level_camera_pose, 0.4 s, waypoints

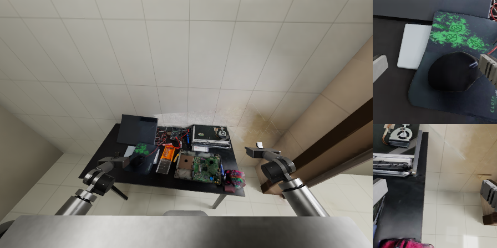R 448 667 456, 5 67 74, 100 -2 -5, 78. L -424 737 430, -1 67 74, 100 0 1, 78. Base. Camera 903, 1 70 72, 100 -1 0
R612667364505567574600498495078 L394684357499567574600500501078 B500500500

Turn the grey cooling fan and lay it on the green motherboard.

B519503499
